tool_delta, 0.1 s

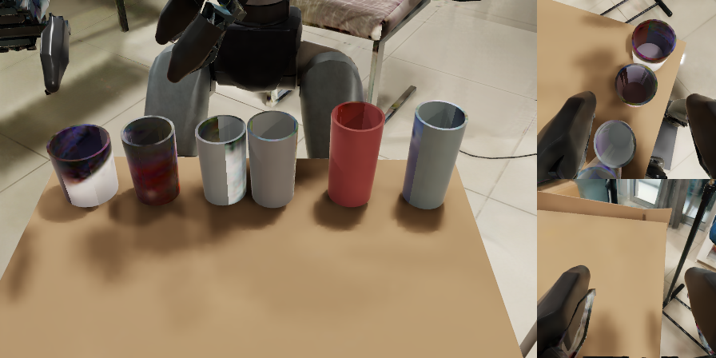R -225 257 413, 14 34 -93, -99 1 -15, 65. L -97 269 508, -61 77 -20, -30 1 95, 66. Camera 374, 0 66 76, 100 1 0

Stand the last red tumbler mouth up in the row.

R500500500500500500501 L502499496499501498501
